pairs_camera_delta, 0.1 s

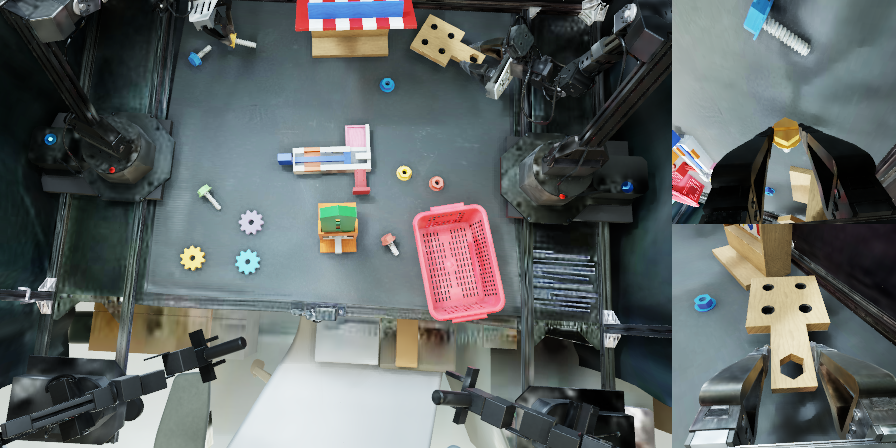R 304 -382 1081, -78 -42 46, 53 -84 14, 38. L -241 -424 1077, 21 46 86, 3 -88 47, 24. Camera 1048, 0 -18 -98

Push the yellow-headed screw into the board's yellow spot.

R: position x=-1 y=+6 z=-13 rotation rx=-0.8 ry=-0.1 rz=-0.5 grip=-17 | L: position x=+0 y=+0 z=+0 grip=-12
